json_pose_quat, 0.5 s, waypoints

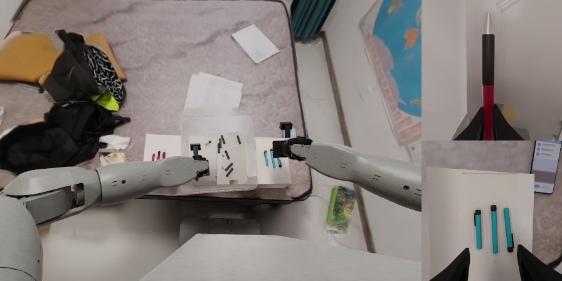R 459 -230 253, 33 2 -94, 5 -100 0, 46. L 380 129 175, 18 10 -98, 12 -99 -8, 9. Base. Head 0 68. Camera 160 58 1094, 37 1 -93, 2 -100 0
{"right": {"position": [0.459, -0.230, 0.253], "rotation": [0.004, -0.986, -0.025, -0.167], "gripper": 0.046}, "left": {"position": [0.380, 0.129, 0.175], "rotation": [0.047, -0.993, -0.056, -0.094], "gripper": 0.009}, "base": [0.000, 0.000, 0.000], "head": [0.000, 1.187]}

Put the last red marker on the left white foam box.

{"right": {"position": [0.450, -0.246, 0.267], "rotation": [0.004, -0.988, -0.021, -0.156]}, "left": {"position": [0.380, 0.129, 0.225], "rotation": [0.045, -0.992, -0.063, -0.100], "gripper": 0.000}}
